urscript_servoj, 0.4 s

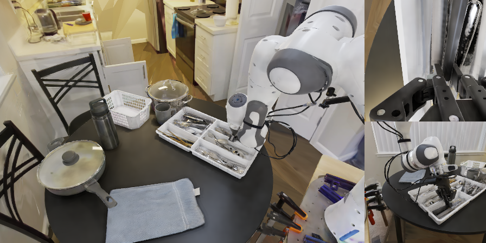R joints 16 47 -33 -130 -16 179 7, 501 -222 32, 7 -41 -91, -5 91 -42, 18. Camera 198 559 785, 51 -58 -63, -76 -65 -1
servoj([0.2873, 0.8173, -0.5684, -2.2741, -0.2714, 3.1313, 0.1259])
rq_move(204)

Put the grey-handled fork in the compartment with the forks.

servoj([0.3365, 0.6468, -0.5973, -2.3216, -0.3007, 3.0138, 0.0902])
rq_move(203)
